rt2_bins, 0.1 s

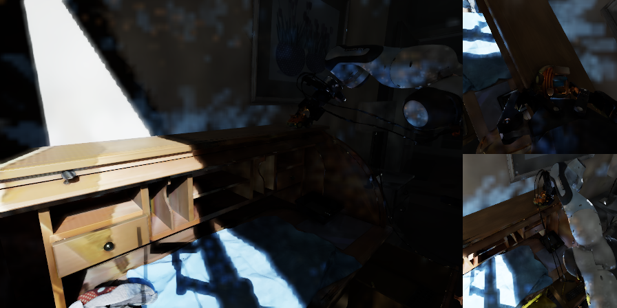R 772 -254 641, 51 36 -78, 83 -43 35, 88. Camera 170 671 722, 75 -63 -22, -65 -76 -1

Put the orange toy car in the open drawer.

0 128 128 128 128 128 128 0
